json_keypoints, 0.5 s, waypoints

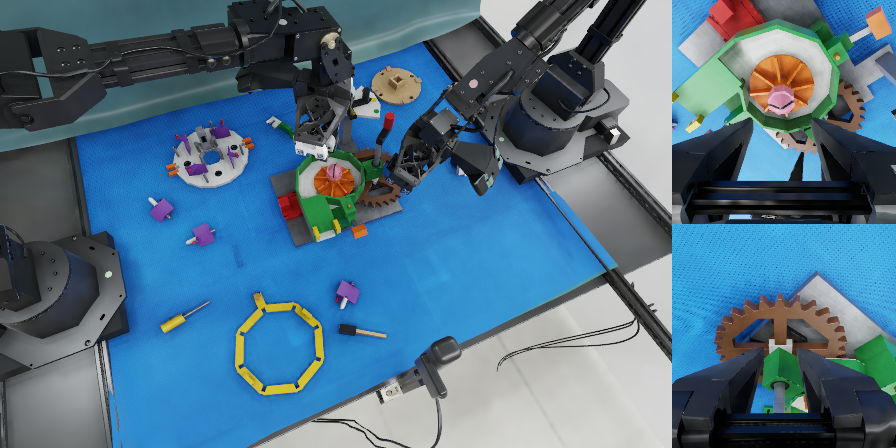R -6 -141 73, 21 17 -96, -63 77 0, 25. L 43 -17 151, 0 -2 -100, 78 -63 1, 44. Camera -331 135 646, 42 -20 -89, -39 -92 2
{"right": {"points": [-30.3, -161.3, 188.2, 8.7, -158.7, 72.5, -20.0, -123.6, 72.5]}, "left": {"points": [43.6, -13.9, 270.8, 68.2, -37.1, 151.2, 18.4, 3.5, 150.4]}}

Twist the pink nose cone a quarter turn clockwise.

{"right": {"points": [-30.4, -161.2, 188.2, 8.5, -158.4, 72.5, -20.1, -123.5, 72.6]}, "left": {"points": [36.0, -22.7, 254.4, 63.8, -41.7, 134.7, 8.3, -7.8, 134.1]}}
